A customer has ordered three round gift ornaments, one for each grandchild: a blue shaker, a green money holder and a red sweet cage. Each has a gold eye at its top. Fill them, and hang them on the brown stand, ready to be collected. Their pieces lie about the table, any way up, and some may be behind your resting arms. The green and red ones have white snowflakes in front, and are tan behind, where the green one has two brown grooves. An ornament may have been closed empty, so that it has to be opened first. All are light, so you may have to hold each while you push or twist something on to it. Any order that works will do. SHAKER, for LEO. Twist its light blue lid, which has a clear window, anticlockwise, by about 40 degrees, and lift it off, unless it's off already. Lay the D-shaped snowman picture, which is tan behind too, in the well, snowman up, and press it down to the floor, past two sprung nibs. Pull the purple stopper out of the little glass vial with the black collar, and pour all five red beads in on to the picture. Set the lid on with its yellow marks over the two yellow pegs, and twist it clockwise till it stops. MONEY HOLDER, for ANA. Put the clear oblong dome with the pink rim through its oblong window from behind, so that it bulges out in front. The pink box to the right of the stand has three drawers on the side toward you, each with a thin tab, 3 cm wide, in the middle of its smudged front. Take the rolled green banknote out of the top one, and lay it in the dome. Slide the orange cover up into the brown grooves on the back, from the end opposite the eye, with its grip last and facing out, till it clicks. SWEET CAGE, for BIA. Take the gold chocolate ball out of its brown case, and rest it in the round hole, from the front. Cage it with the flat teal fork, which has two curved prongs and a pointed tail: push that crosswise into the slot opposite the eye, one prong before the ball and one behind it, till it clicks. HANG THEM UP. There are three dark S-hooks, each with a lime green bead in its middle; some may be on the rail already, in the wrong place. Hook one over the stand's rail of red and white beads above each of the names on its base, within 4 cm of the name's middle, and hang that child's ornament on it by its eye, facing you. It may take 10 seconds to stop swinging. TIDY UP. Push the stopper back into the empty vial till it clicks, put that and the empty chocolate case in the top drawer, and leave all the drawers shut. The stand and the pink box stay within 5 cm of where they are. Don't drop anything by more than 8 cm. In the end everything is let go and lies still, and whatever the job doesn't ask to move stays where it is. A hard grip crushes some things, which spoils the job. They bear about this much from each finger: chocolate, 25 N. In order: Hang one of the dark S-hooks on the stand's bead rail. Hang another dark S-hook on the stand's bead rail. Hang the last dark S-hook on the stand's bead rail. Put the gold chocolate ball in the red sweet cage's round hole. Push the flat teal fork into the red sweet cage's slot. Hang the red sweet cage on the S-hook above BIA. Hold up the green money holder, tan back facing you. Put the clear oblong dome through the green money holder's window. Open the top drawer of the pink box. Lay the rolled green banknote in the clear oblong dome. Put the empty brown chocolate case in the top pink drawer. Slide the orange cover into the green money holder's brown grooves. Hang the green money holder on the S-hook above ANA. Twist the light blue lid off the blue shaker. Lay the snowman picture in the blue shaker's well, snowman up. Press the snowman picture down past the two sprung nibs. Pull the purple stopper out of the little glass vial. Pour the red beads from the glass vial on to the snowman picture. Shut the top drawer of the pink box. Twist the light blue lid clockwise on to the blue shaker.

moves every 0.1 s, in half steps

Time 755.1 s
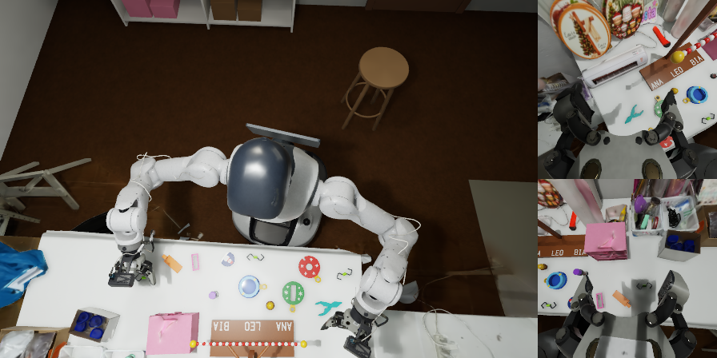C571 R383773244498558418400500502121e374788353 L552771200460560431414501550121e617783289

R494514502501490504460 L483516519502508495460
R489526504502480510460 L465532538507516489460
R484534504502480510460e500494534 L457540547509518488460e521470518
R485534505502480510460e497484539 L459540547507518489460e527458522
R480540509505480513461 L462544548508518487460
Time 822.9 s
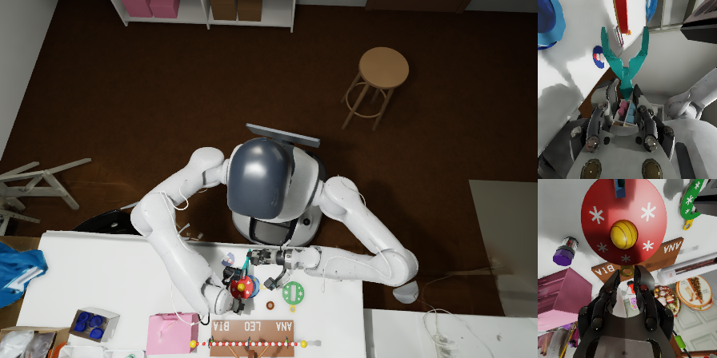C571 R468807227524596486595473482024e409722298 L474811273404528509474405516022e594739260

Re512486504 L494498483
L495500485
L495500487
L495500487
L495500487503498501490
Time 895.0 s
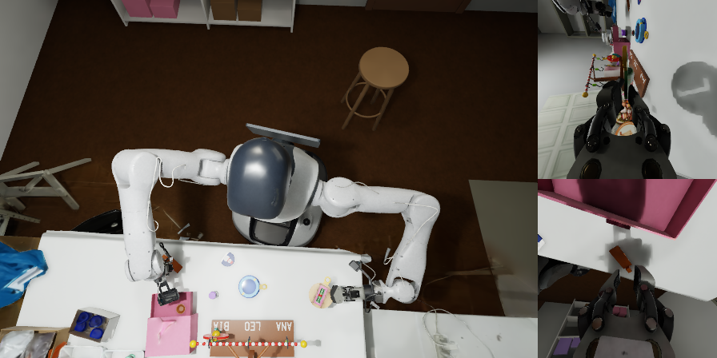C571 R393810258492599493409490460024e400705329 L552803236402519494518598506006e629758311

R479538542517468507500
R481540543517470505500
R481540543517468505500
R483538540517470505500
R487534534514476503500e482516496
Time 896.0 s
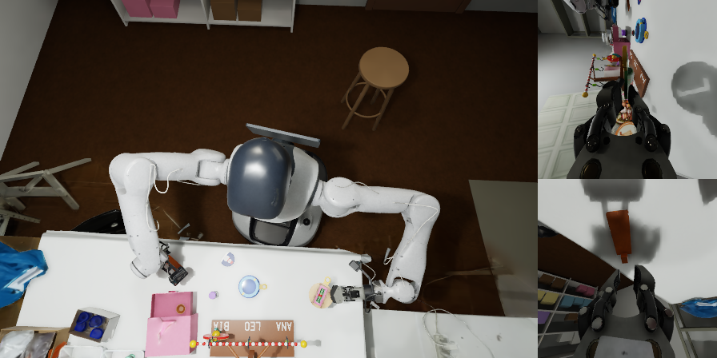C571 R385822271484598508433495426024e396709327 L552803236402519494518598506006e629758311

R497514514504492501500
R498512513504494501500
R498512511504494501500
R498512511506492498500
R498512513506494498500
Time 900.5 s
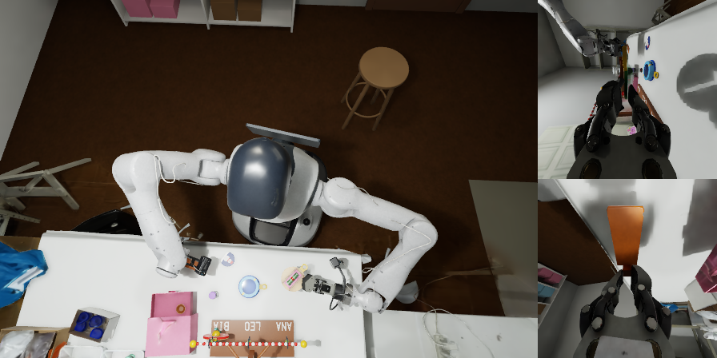C571 R407814270481598506469499405013e400705327 L524802250405507529509600504006e622755288

R534488494502484499490 L461504521502516506495
R533488492502484499490 L463504520503516503495
R547482489501480497490 L447504525502520506495e470514453
R557478488501476497490 L433502533503524508495e461518444
R534488494500486500490 L461502521501514504495
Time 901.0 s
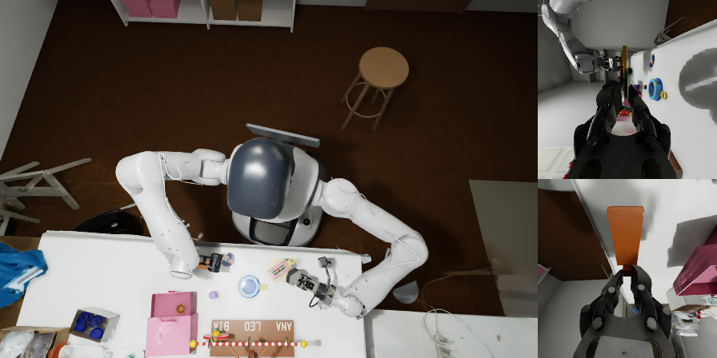C571 R417810267481598503485501401013e404704325 L512803257411502545504600504006e614757275

R536488493500486500490 L463502520501516504495
R548482491502480499490e505502490 L446500526502522506495
R557478488501476497490e503504486 L433500533503526508495
R535490492501486497490 L462500518501514504495
R535490492501486497490 L462502518501514504495
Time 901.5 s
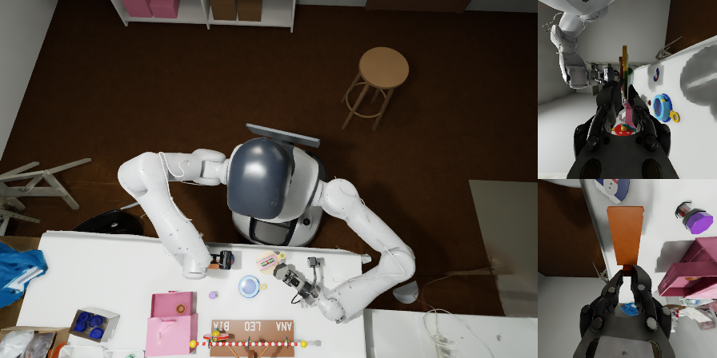C571 R427806265482598501500501400013e406703323 L500802262419497559501600505006e603760264

R548484491502480499490 L445502524502520506495
R557478488502476499490 L434500535503526508495
R533488492502486499490e502506487 L461500521501514504495
R537488491501486497490e499508485 L487502505
R550484491501480497490 Le503510503
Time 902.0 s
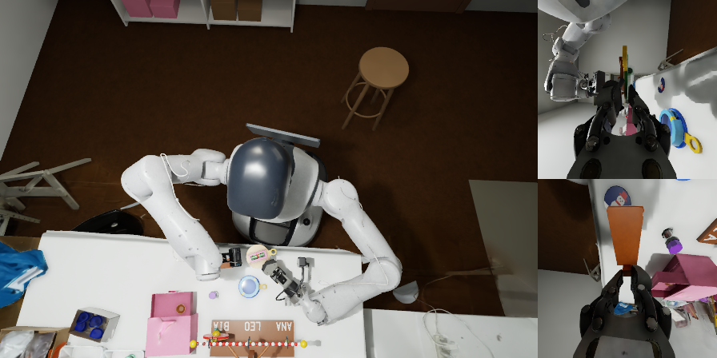C571 R438801262482598499516502401013e409703320 L491802267427494568498600507006e594762257

R552482490501480497490
R534490494501486497490
R527500499502492499490e498510484
R526506501e500510481
R529508502501496497490
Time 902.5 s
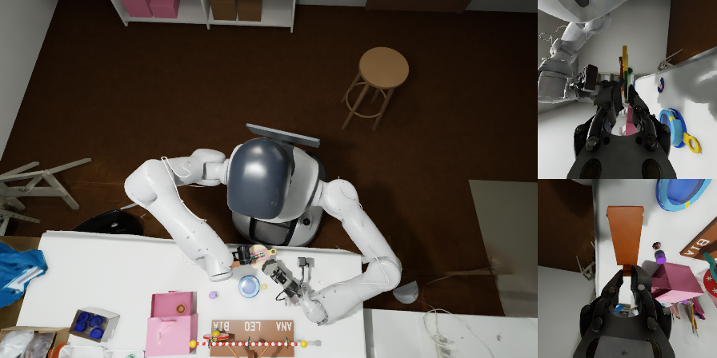C571 R447800262483599498526503403013e411704317 L491803267427494568498600507006e594763258

R522506503
R516506503500496500490
R514506503
R513504502
R513504502502498499490e491514486
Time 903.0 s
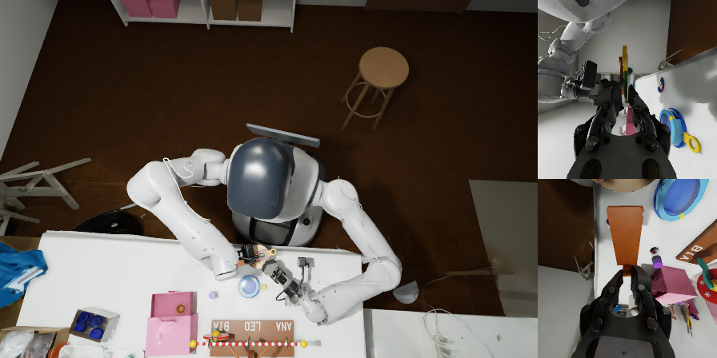C571 R450800262483598498528502404013e413704315 L491803267427494568498600507006e594763258

R513504502e486516484
R513504502
R506502500
hold
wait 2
R501504502499498498490
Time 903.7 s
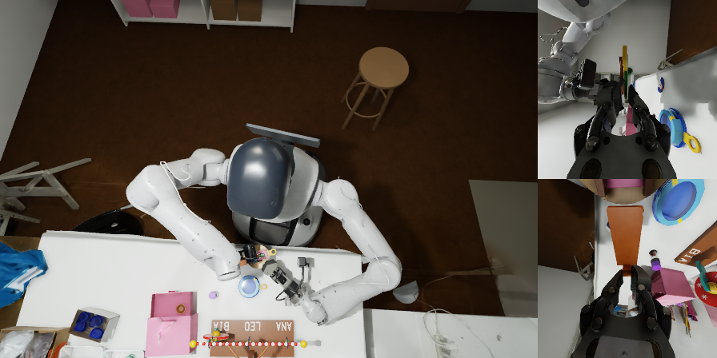C571 R452801262483599498529503404013e412706313 L491803267427494568498600507006e594763258

R503506503
R510504505
R517500505
R524500506e500508487
R526500508e501510485
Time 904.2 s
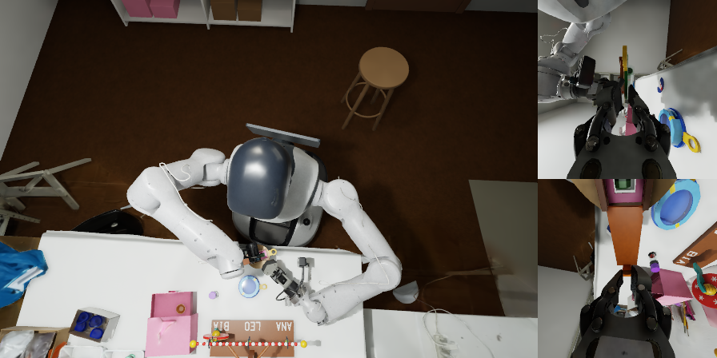C571 R455801263483599497529502404013e412707312 L491803267427494568498600507006e594763258

R536502512
R538500512
R540500511
R538500512
R536500511e514504486
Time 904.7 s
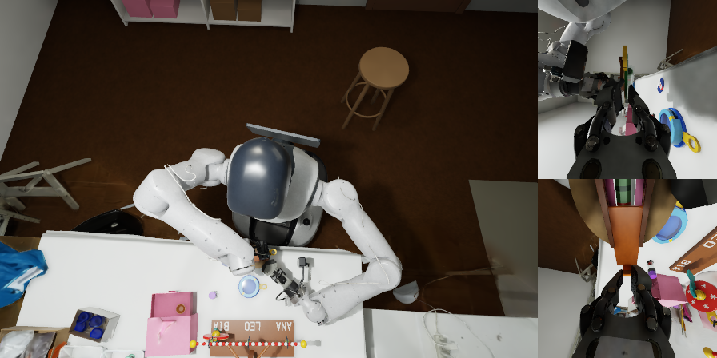C571 R464801266484599497529502404013e417706310 L491803267427494568498600507006e594763258

R529498509e510506486
R526500508
R515500505
R512500504
R512500504
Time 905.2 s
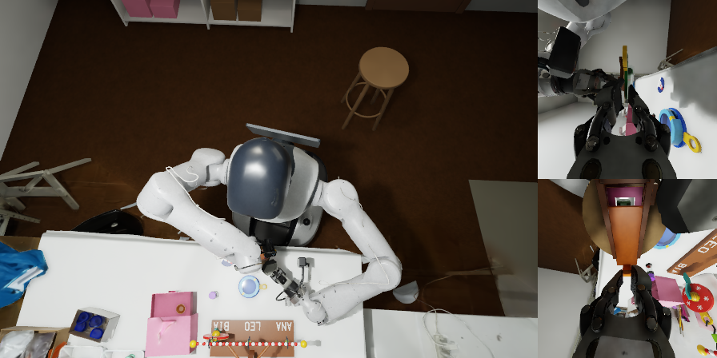C571 R469801267484599497529502404013e419707308 L491803267427494568498600507006e594763258

R512500504
R512500504
R512500504
R512500504
R510498503
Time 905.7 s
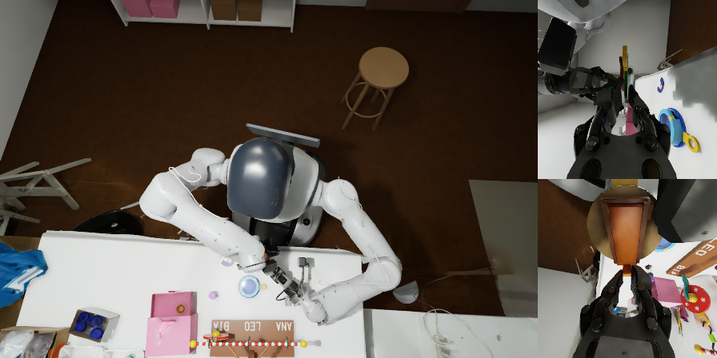C571 R472801268484599498529502404013e422706307 L491803267427494568498600507006e594763258

R505498502
hold
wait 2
L500500500500500500514
L500500500500500500512
L500500500500500500508
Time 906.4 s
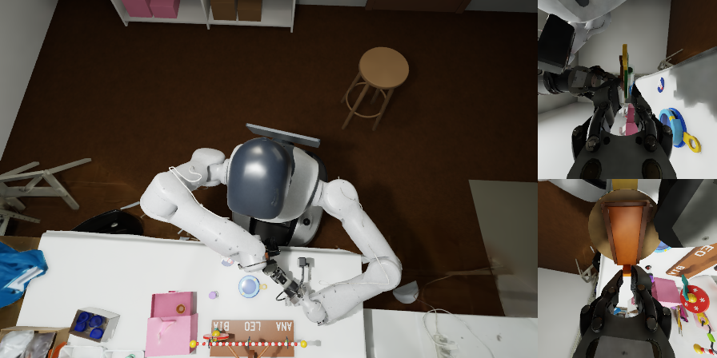C571 R472801268484599498529502404013e422706307 L491803267427494568498600507016e594763258

hold
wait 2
L512500491
L519502482
L520504480
L511502490
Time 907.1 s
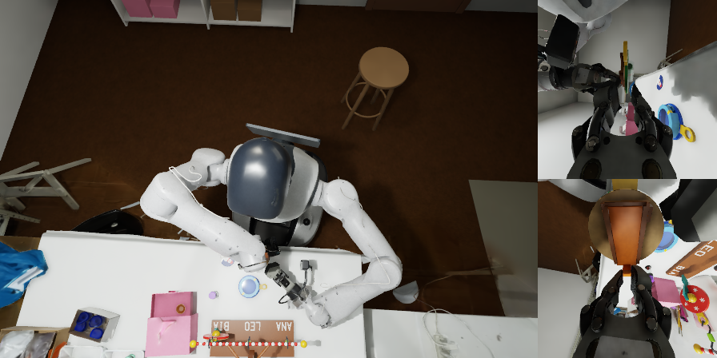C571 R472801268484599498529502404013e422706307 L493803265427494568498600507016e595763258

L510502492
L510502492
L511502490
L512500491
L512502491
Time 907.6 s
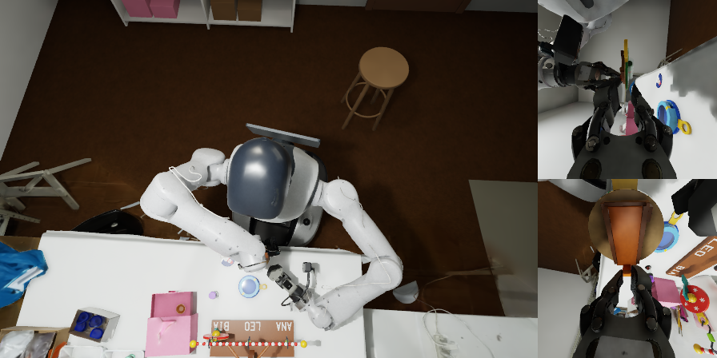C571 R472801268484599498529502404013e422706307 L496803262427494568498600507016e595764259

L509502490
L508502493
L504502499
hold
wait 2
R504498492491492488490 L499488498493500486500
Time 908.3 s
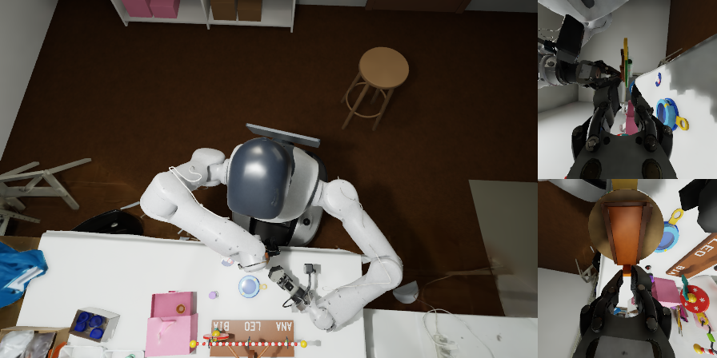C571 R472801267485599496531500405013e420707308 L497803261427496568501600506016e596762259

R507496485482482479490 L499476496484500474500
R507494485480480475490 L497462492479498471500
R508494487480480475490 L497464497480498469500
R508494487480480475490 L497464497480500469500
R508494487480480475490 L497464497478500470500
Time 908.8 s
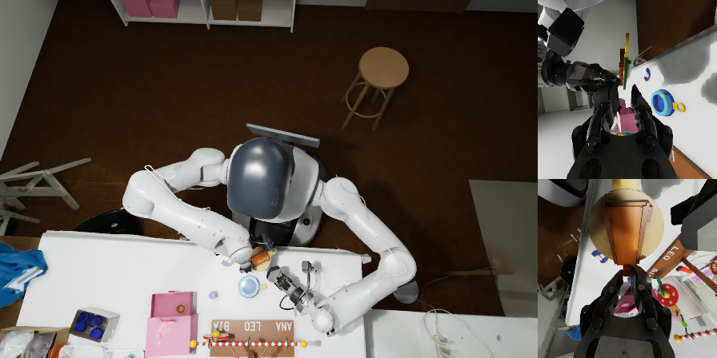C571 R475800262508597476547475415013e403713311 L496796260430528565530595491016e600749262

R508494487480480475490 L496464495479498471500
R508494487480480473490 L496464495481498471500
R508494487482482473490e439542531 L498464494480500469500
R507496489483484476490e450534533 L497466497479500471500
R497498492489490487490 L496476499486500484500
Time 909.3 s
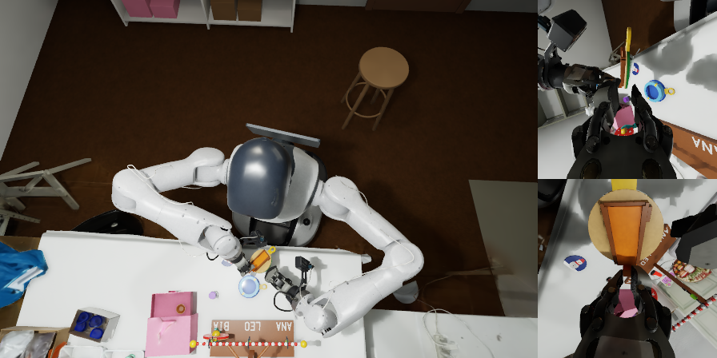C571 R477798258532587462554450432013e389723317 L495789259440556557554581478016e599737264

R500498494493492488490 L496482499489502487500
R501498491491490486490 L499486498489500483500
R502498493491492488490e479516518 L497482499491500486500
R502498495492494490490e487506517 L498484501491500488500
R501498496494496494490 L500490500495502491500
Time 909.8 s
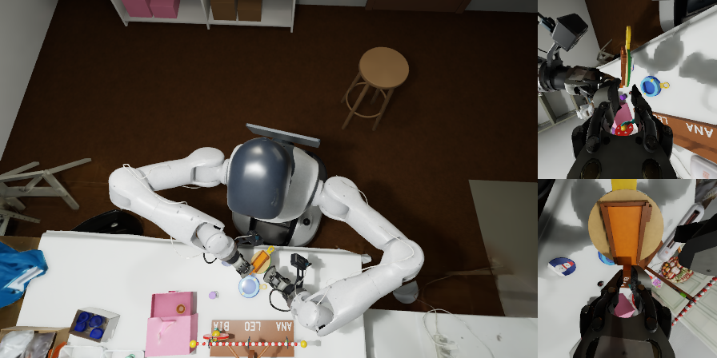C571 R478797256543580459554440441013e383729320 L495786258447567552564572472016e597732265

R500498494492494490490 L501494502
R503496490488488485490
R502498489489488483490
R500500494494494489490
R497504499
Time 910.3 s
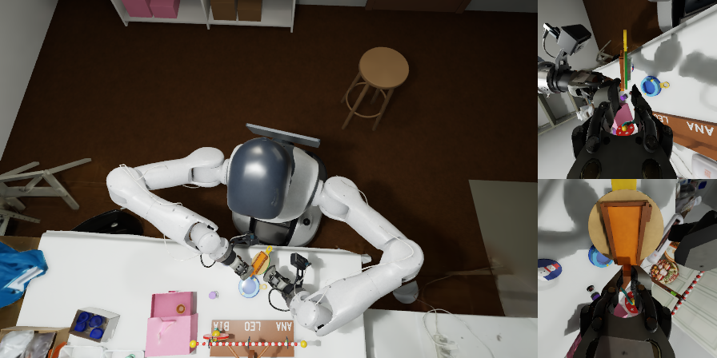C571 R479796254554572457553431451013e379735323 L495785258448568552564571471016e597731264

hold
hold
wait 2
L494508506498498501500
L488514513
L488514515
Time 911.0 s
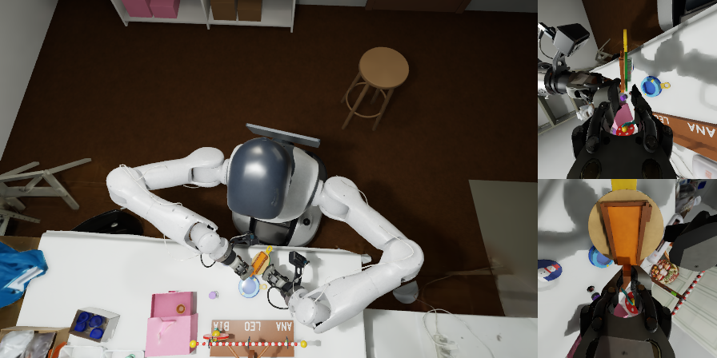C571 R479796254554572457553431451013e379735323 L493787259447568551564571471016e597731264

L491512512
L495508508
L495508508
L494508506
L493510509
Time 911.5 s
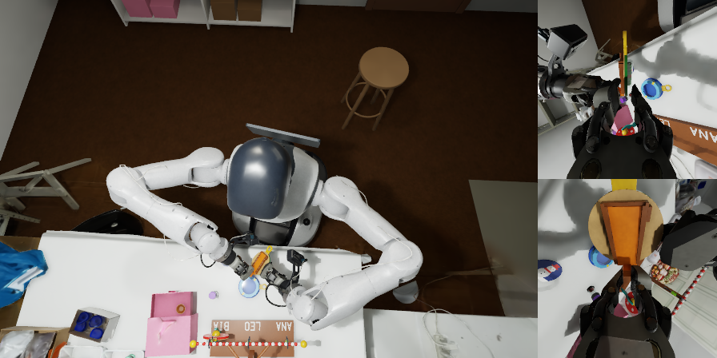C571 R479796254554572457553431451013e379735323 L492789261447568551564571471016e596732264

L494508506501498502500
L496506508
L498504505
L497502503500500500483
L499502503500500500483
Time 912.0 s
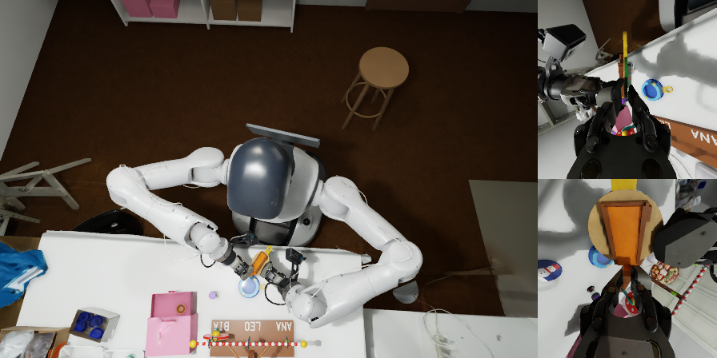C571 R479796254554572457553431451013e379735324 L491790262447568550564571471006e596732264

L499502503500500500494
L499500503500500500495
L498500501500500500495
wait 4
R499498498499500498514
R499498498499500498512
R500500500500500500509
hold
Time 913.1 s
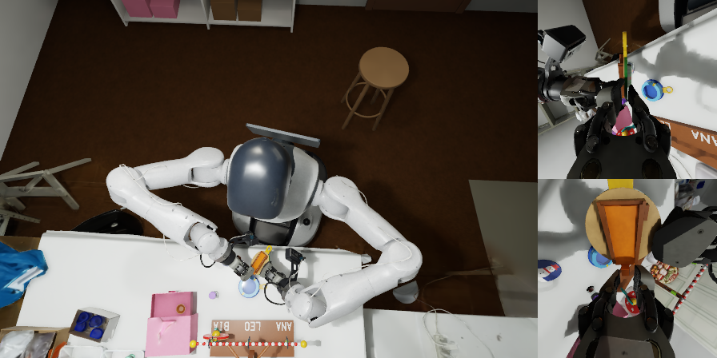C571 R479796254555572456552430451024e378735324 L491791262447568550564571471006e596732264

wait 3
R492488507
R482474515
R478464516
R476464515
R486478509
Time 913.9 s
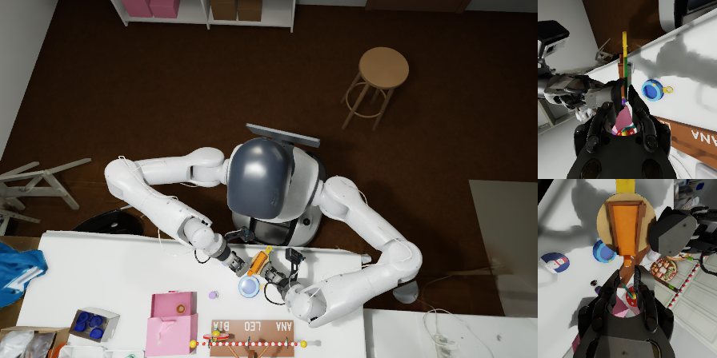C571 R475791258554572457553431451024e376735330 L491791262447568550564571471006e596732264

R496490501e500492513
Re502490506
hold
hold
hold
L517502507513490502495
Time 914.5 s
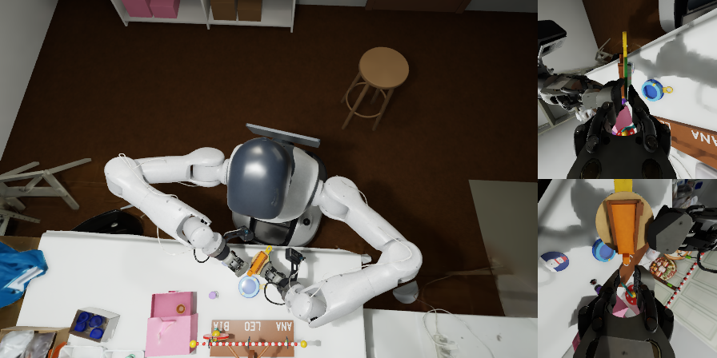C571 R474790258554572456552430451024e376735332 L491791262447568550564571471006e596732264

L533504514527480503495
L538508512531476504495
L535508509532476506495
L533508497532474506495
L531510487531474504495
